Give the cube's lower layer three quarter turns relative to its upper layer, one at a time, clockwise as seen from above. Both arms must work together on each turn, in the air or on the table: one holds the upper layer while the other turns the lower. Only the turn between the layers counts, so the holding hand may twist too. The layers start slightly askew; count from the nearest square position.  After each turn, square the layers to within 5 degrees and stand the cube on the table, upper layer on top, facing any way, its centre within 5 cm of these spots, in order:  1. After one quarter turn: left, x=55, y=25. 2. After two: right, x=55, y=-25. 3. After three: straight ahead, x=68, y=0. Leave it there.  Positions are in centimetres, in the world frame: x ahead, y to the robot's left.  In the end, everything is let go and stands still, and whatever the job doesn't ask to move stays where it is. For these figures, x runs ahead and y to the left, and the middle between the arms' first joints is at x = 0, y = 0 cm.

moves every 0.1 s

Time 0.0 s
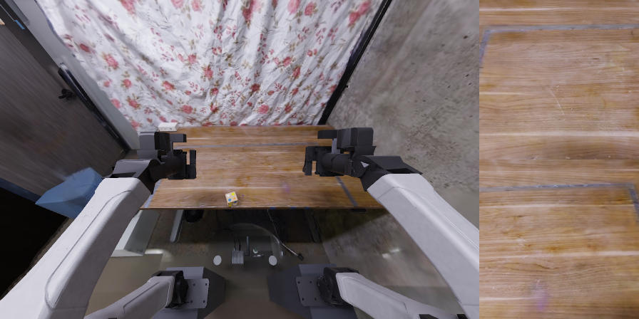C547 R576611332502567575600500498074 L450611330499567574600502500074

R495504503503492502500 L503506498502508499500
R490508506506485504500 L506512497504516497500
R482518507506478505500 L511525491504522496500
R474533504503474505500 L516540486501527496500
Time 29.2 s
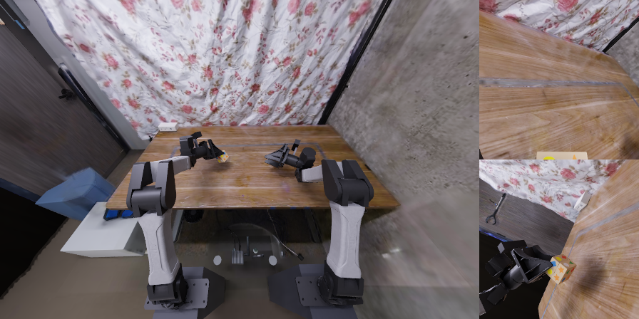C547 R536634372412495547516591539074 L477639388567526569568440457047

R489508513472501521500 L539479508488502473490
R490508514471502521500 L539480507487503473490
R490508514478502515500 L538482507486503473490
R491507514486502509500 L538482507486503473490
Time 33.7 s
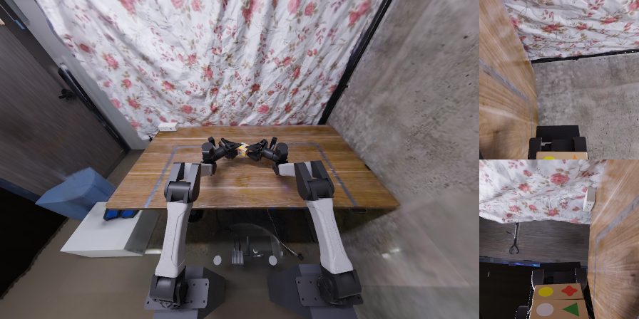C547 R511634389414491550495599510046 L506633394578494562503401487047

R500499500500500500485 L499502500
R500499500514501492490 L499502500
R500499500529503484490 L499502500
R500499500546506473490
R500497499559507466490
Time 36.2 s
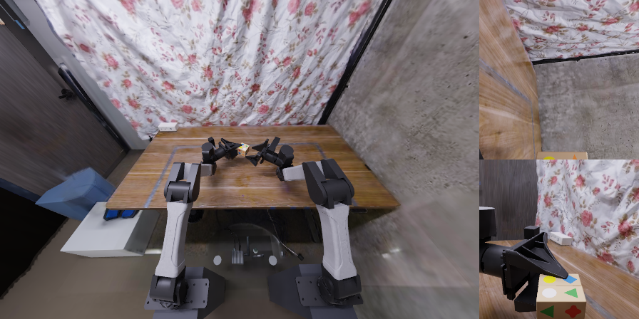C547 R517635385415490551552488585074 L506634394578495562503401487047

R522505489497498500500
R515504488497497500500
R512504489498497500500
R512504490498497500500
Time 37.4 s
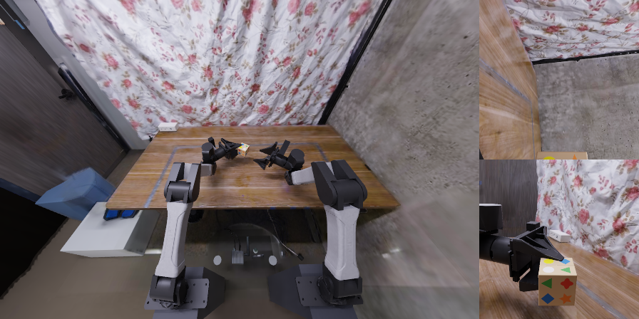C547 R527635379415490551552488585074 L506634394578495562503401487047

R503503497498498500500
R503504497497498501500
R503506497497498501500
R503505498497498500500
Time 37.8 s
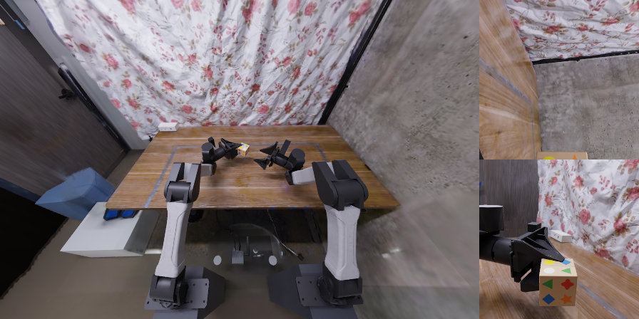C547 R527635379414490550551488585074 L506634394578495562503401488047

R502505499
R500504499
R499503500
R500503500
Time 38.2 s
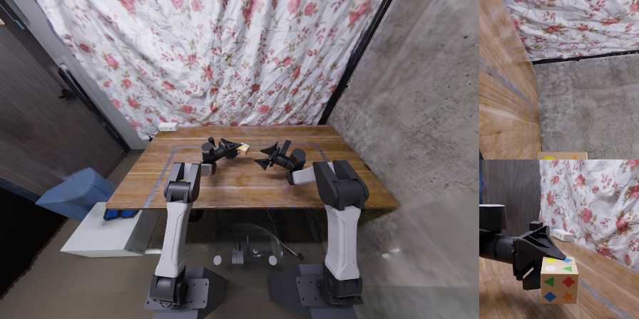C547 R527635379413491549550489586074 L506634394578495562503401488047

R500503501
R500502501
R500502501
hold
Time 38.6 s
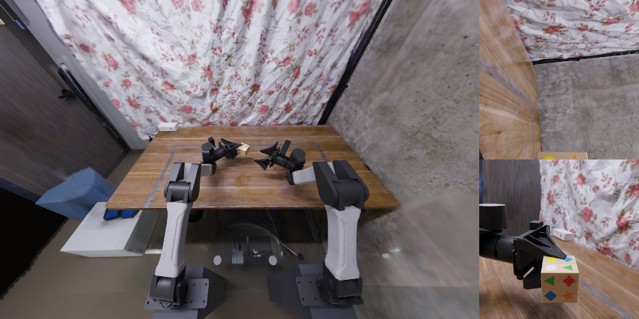C547 R527635378413491549550490586074 L506634394578495562503401488047

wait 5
R512503495498503499500 L507500498505501506490
R523504489496506499500 L514499496510502512490
R535504483495509498500 L522495494514502516490
R540495482498509497500 L528487492518503516490
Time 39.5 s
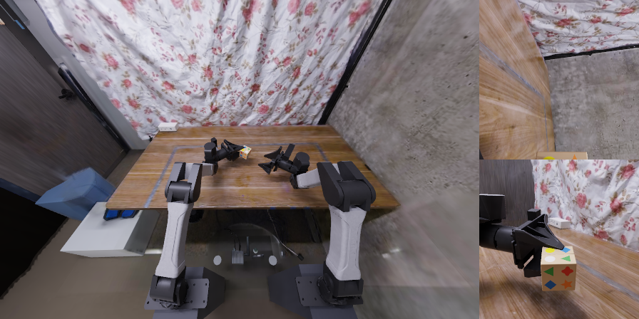C547 R535641374416497554554498584074 L510638392580502560512402487047

R539488483501509497500 L529482493520503515490
R539488483502508496500 L528484493519502515490
R539493482500508496500 L526488496518501515490
R538495483499508496500 L525489498518500515490
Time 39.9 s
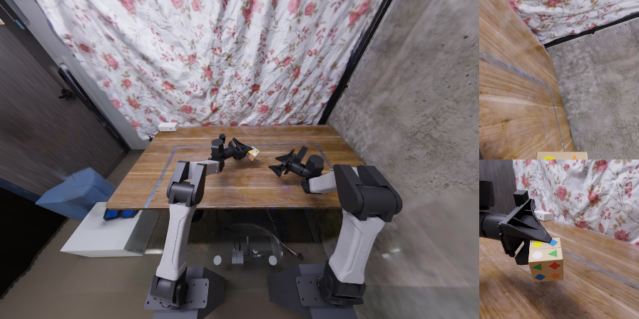C547 R547640370422501562562500578074 L519636389583506556523406475047

R538494482500507496500 L525488499518500514490
R538493482500506495500 L526485499519500514490
R537494482500506495500 L526482501520500514490
R537494482501506495500 L527478502521500514490
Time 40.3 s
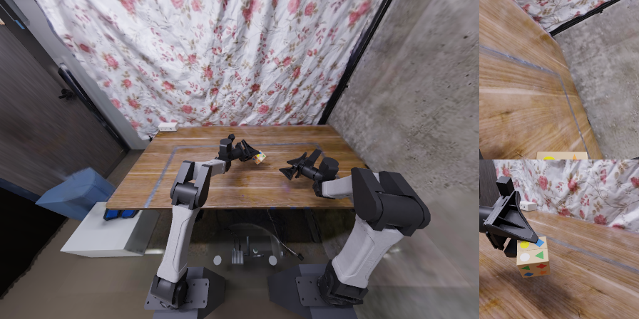C547 R563641364429508570571503571074 L530639384584514553537414465047

R537495482501506495500 L527475503522500513490
R536496482500505495500 L526473504522500513490
R537495483500505495500 L526473505522500513490
R537494483501505494500 L526474505522500513490
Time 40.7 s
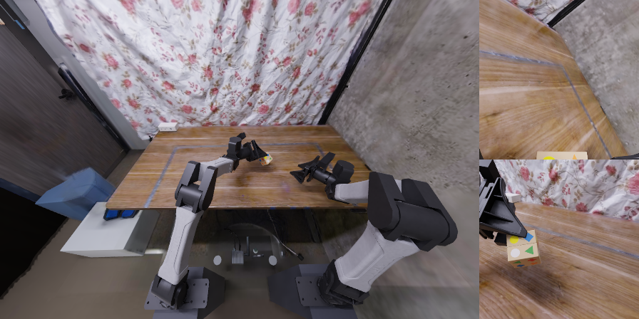C547 R576642359436514575577506564074 L539639382583520551547425453047

R536494483501505494500 L526475505521500512490
R536495484500506494500 L530476503522500514490
R537496484500506493500 L534476503523500515490
R527494489502504494500 L526476505521500512490
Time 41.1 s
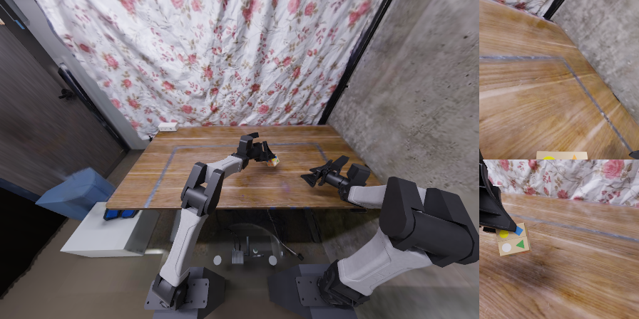C547 R589644353443520580582509556074 L550638379582526551555439442047

R522492493504503493500 L529478505522500513490
R518491495503503493500 L530484506521500515490
R512490497503502494500 L535491507523500518490
R508488501505501494500 L540499506523501519490
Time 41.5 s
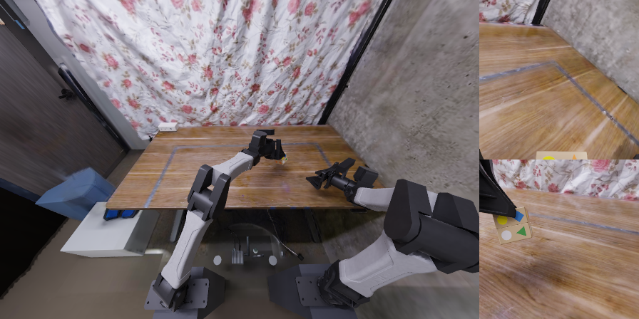C547 R594645351446523581584508553074 L561631376580528553559459431047

R504487503505500495500 L527513507517500515490
R503488503504500496500 L518531510514499517490
R503489503504500496500 L513540514514499519490
R503488503505500496500 L507533517512498515490
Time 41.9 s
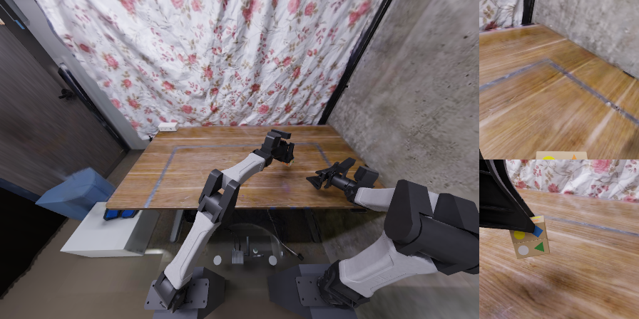C547 R594644351446523581584507554074 L570633375579532553561476424047

R503489503504500497500 L504529518514499515490
R503493503503500498500 L506525514514500516490
R502496502 L506522512514501514490
R502497502 L506523511510500510490
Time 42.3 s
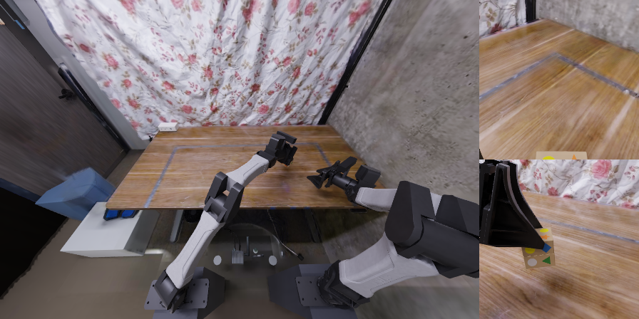C547 R595642351447522582584503554074 L571639377574536556562494422047

R501498502 L504525511506500507490
R501498501 L502525512504499505490
L501525510503499504490
L500524509502499503490
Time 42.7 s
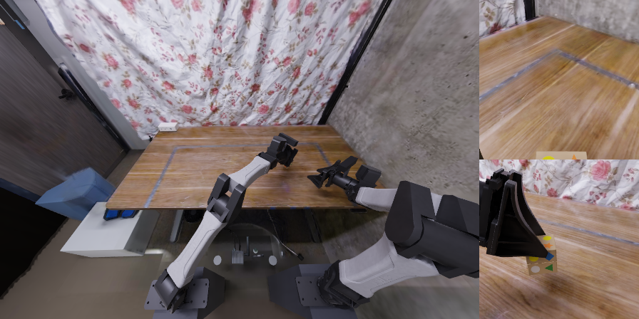C547 R595642352447522582584503554074 L572642378573537557562498421047

L501523508502499502490
L501521508
L500519507
L500520507
